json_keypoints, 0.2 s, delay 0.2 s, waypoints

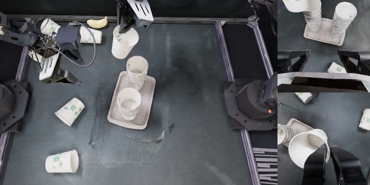R 146 22 267, -18 46 -87, 95 32 -3, 1. L 50 148 189, -3 -59 -80, -100 0 4, 62. Camera -244 0 711, 40 -5 -92, -2 -100 5
{"right": {"points": [167.8, -32.8, 371.2, 136.1, 18.7, 267.0, 156.0, 25.3, 266.4]}, "left": {"points": [52.9, 219.5, 285.9, 8.4, 148.2, 190.9, 90.6, 148.2, 188.0]}}

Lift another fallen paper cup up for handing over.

{"right": {"points": [115.1, -34.4, 380.6, 85.7, 12.3, 273.6, 104.8, 17.9, 272.6]}, "left": {"points": [6.7, 219.7, 267.8, -39.6, 162.6, 164.2, 43.7, 161.5, 161.1]}}
